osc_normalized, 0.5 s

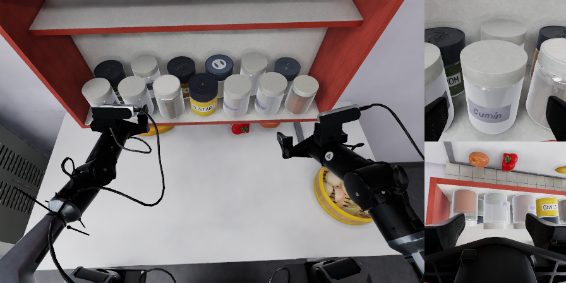R 315 -223 292, 81 20 -55, -24 97 0, 98. L 409 223 288, 96 -10 -26, -10 -99 3, 87. Camera -5 1 803, 51 -1 -86, -3 -100 -1

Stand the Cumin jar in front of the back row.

[0.000, 0.000, 0.000, 0.000, 0.000, 0.000, -0.99, -0.409, -0.014, 0.035, 0.075, 0.229, -0.111, -1.00]
